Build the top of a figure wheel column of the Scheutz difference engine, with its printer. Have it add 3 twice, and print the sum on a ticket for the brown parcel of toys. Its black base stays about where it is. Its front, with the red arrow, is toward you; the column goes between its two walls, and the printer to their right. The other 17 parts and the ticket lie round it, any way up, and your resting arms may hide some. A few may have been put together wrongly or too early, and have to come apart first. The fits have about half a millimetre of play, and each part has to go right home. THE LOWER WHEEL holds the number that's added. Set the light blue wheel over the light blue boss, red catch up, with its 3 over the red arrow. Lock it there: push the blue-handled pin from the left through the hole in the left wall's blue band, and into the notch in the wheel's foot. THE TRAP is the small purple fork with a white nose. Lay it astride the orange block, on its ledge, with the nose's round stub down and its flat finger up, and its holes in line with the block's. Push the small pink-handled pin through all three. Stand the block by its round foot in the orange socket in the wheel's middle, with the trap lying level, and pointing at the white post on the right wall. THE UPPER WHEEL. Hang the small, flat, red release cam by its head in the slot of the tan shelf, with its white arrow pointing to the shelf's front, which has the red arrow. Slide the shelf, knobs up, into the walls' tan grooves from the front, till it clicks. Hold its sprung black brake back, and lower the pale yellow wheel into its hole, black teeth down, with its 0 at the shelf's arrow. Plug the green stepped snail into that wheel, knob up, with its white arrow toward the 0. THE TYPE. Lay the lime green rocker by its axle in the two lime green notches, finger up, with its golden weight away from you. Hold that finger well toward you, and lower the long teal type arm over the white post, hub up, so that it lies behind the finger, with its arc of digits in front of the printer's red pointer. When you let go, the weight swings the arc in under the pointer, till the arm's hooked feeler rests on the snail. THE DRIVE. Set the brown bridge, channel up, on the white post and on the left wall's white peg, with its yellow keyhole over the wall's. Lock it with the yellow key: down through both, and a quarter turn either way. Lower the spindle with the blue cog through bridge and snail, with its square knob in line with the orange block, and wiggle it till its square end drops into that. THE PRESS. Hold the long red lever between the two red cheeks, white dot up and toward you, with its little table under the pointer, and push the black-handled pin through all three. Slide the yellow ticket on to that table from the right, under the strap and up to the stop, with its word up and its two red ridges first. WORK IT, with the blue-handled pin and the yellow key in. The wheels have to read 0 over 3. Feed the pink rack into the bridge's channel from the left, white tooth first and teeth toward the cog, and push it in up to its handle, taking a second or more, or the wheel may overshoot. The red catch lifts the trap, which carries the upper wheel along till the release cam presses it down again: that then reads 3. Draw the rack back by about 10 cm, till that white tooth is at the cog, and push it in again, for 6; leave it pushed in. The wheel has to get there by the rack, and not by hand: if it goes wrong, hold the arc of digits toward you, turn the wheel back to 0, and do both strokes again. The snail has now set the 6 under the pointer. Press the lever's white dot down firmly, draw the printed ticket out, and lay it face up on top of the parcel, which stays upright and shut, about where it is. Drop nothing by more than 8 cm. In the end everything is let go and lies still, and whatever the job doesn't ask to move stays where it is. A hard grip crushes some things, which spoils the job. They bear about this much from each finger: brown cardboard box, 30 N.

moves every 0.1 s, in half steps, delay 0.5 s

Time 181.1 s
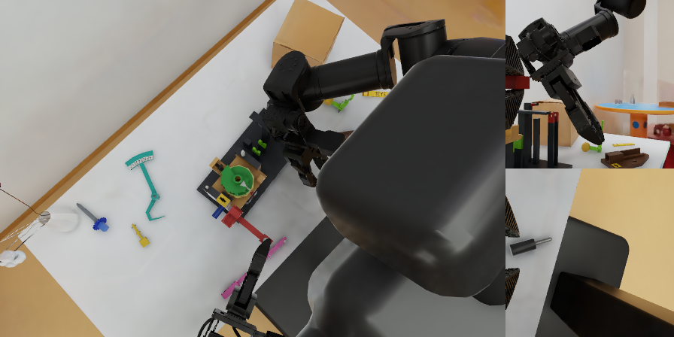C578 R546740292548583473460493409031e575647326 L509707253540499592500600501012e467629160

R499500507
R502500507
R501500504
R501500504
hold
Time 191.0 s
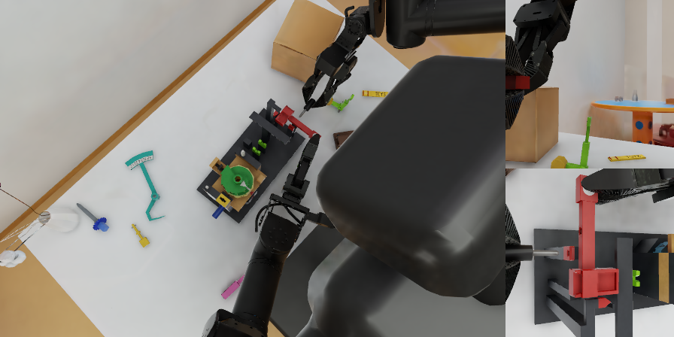C578 R538727341469587461421500562015e625623338 L542722319540499592500600501012e495660203

L499502501
L499506501501498501490
L500508500
L501508499
L499508499
L500508500
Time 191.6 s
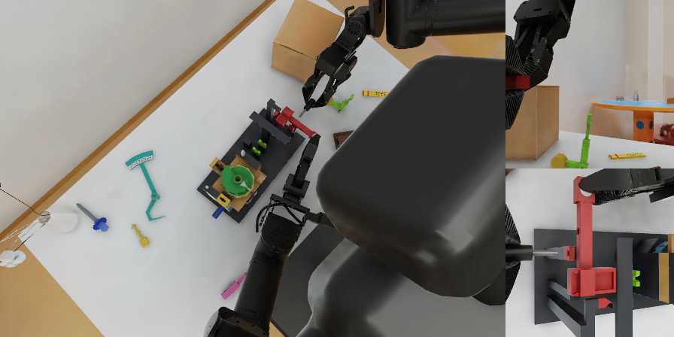C578 R538727341469587461421500562015e625623338 L542723319539499592500600501013e496660204

L500508500
L500508500
L500508500
L500508500
L501508499
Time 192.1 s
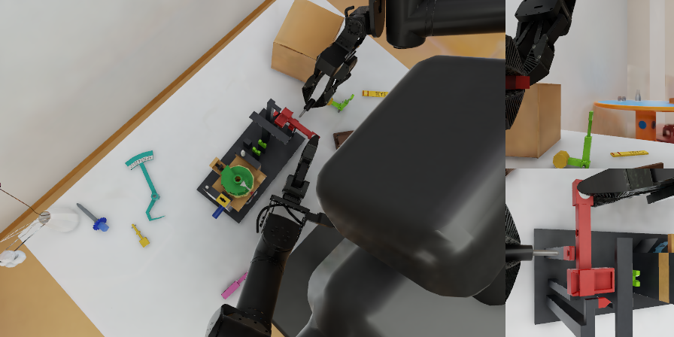C578 R538727341469587461421500562015e625623338 L542724320538498592500600502013e497660206

L501508499
L501506499e492500509
Le490500504
hold
hold
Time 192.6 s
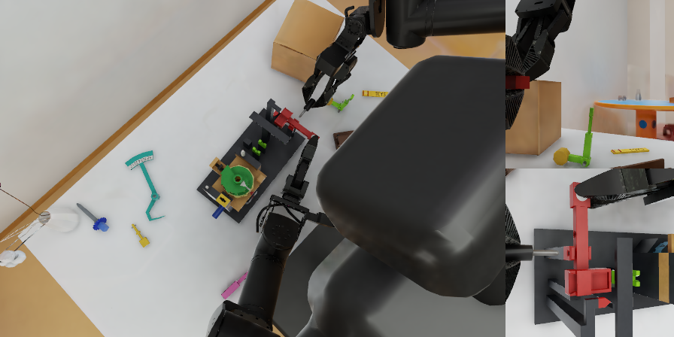C578 R538727341469587461421500562015e625623338 L542726320538498592500600502013e498660208

hold
hold
hold
L497502503
L492502506
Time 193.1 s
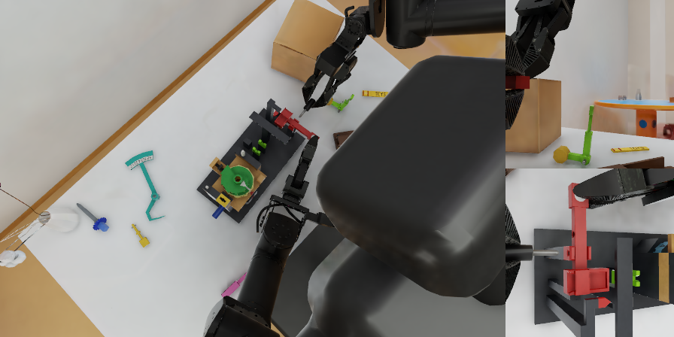C578 R538727341469587461421500562015e625623338 L542727320538499592500600502013e497660209

L487500510
L487498510
L489498509
L489498509
L487500510
L485498513
